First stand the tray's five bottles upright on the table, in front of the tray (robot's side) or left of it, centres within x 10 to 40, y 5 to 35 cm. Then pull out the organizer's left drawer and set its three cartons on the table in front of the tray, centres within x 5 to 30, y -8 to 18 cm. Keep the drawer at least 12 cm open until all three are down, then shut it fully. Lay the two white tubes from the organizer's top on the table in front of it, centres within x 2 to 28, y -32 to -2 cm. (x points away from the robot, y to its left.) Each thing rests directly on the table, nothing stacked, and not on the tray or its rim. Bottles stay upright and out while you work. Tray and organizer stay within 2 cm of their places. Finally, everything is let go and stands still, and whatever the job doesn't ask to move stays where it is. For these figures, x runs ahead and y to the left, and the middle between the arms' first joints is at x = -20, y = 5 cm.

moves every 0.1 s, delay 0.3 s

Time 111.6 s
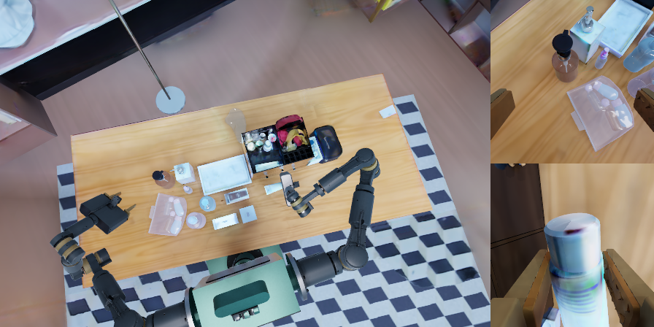C577 R548842299505595531523529407027e614758311 L380782275538577551581500441072e335795206

R498513486498503504490e502530496
R499507492499502502490e501517498
R499503497e499506499
hold
hold
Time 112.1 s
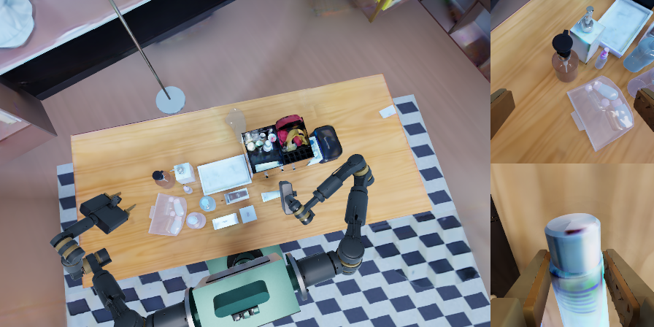C577 R546852290497596529515529405027e615779310 L380782275538577551581500441072e335795206

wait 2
R500506500
R500512500
R501514500e499492501
R501514500e497489502
R501513500
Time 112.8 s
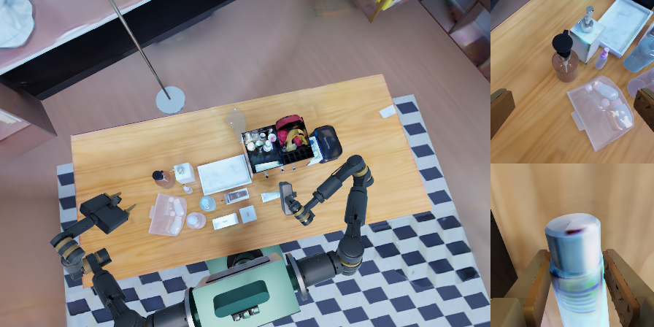C577 R545854290497596529514529405027e615781310 L380782275538577551581500441072e335795206

R500507500
R500503500
R500503500e498493501
R500502500499500500522e498492501
R500500502500500500522
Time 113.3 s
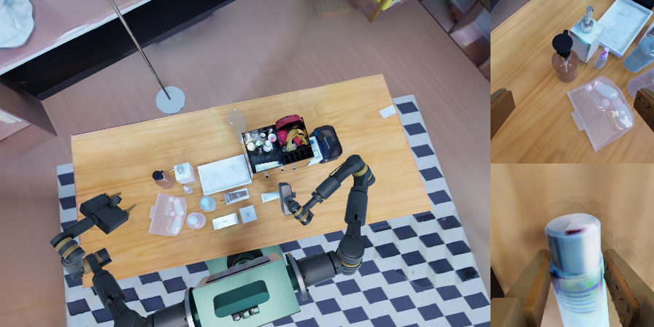C577 R546860290497596529514529405027e614780310 L380782275538577551581500441072e335795206

R500500501501500500514
hold
hold
hold
hold
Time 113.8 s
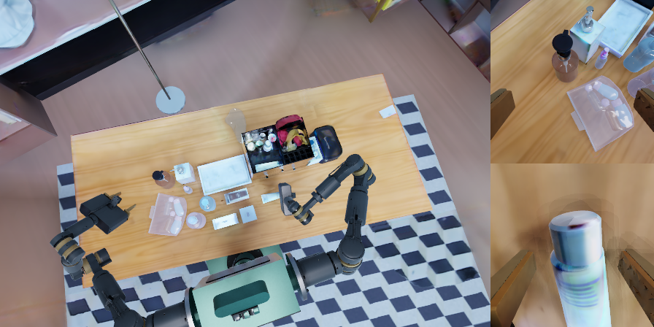C577 R546861290497596529514529405047e614779311 L380782275538577551581500441072e335795206

R501487496
R501475492
R495464501499498500493
R490455514499495500493
R487451520500495501485e504441499
R488452519500496501485e504437495
R489450522502495501485
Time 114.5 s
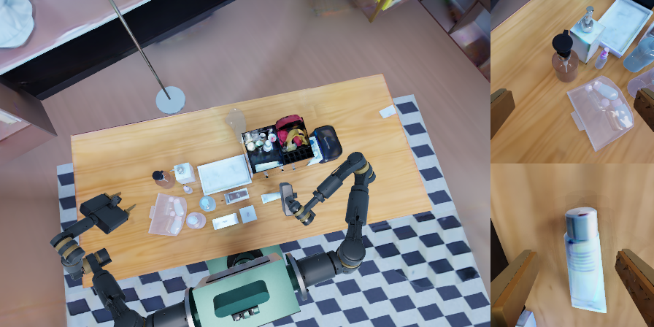C577 R545849289498596527517527405043e613771311 L380782275538577551581500441072e335795206

R489453520501495501485
R489455524498497500486e506452486
R490457528495497499488e505452484
R493462534491499497493
R493467540488500497500
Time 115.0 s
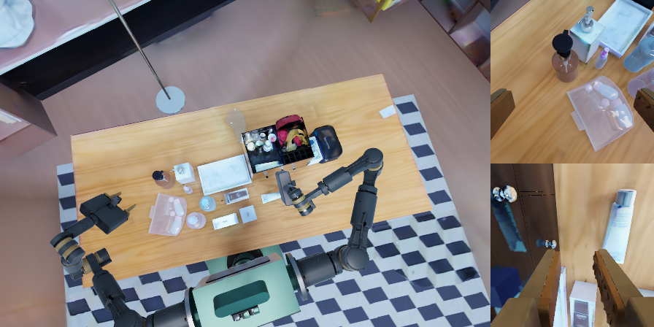C577 R539825299495597525526525407016e616746308 L380782275538577551581500441072e335795206

R493470542487502497500e482466489
R494470543487502496500e471472493
R496482525493501498500
R497495507
hold
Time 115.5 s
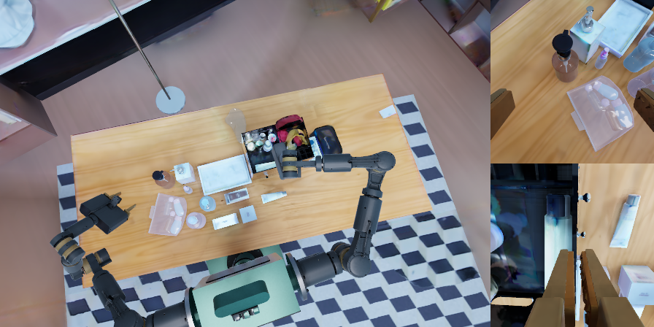C577 R536806318501600503529503404003e613726302 L380782275538577551581500441072e335795206

hold
R499519500e498507504
R497554496e495521511
R497559491e495524512
R500529494e497512506
R501506498
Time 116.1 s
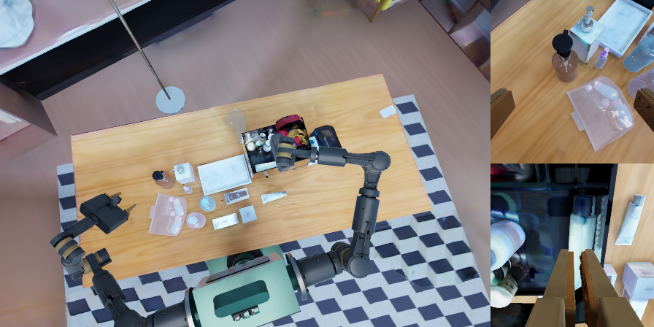C577 R534810322501600501529501404003e608725302 L380782275538577551581500441072e335795206

hold
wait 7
R499501503501500500500
R498501507503500501500
R498500508504500501500e495484493
R498500507503500501500e492479491
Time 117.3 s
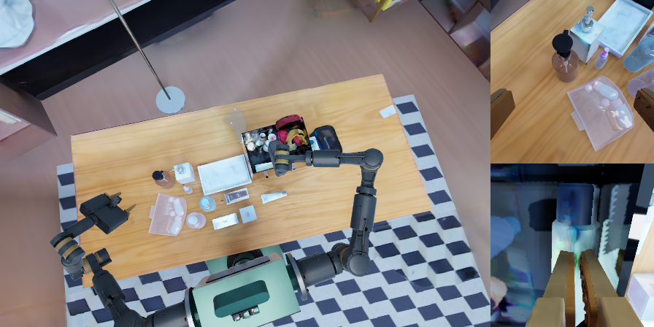C577 R533821320502600501529500404003e607730305 L380782275538577551581500441072e335795206

R499499509504500500500
R499500508503500500500
R498500508503500501500
R498500508504500501500e494486493
R499500504e493486493
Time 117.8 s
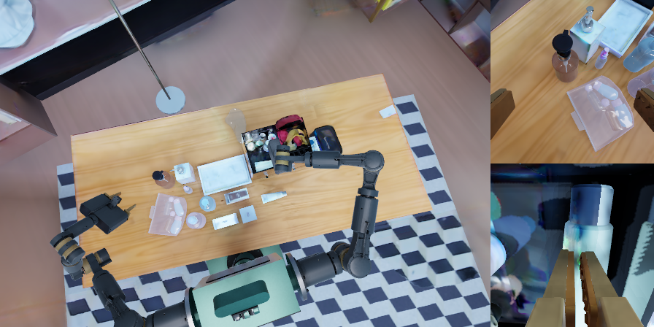C577 R532821324500600506529506404003e605724302 L380782275538577551581500441072e335795206

hold
R500493500
R500487500
R508482498500500500536
R515479497500500501536e514481486
